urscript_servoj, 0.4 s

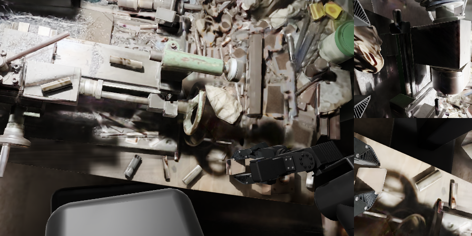R joints 78 -55 -54 -139 1 3 71, 176 -317 40, -6 38 -92, 99 17 1, 42. L joints 43 29 84 -149 40 67 -62, 259 436 240, 74 -32 -59, -39 -92 1, 108. Camera 160 1 858, 18 -19 -97, -4 -98 18
servoj([1.3590, -0.9683, -0.9359, -2.4302, 0.0204, 0.0570, 1.2414]) # right
rq_move(155) # right
servoj([0.7532, 0.5012, 1.4691, -2.6010, 0.7021, 1.1779, -1.0899]) # left
rq_move(0) # left

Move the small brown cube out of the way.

servoj([1.3468, -0.9952, -0.9054, -2.4931, 0.0153, 0.1766, 1.2135]) # right
rq_move(255) # right
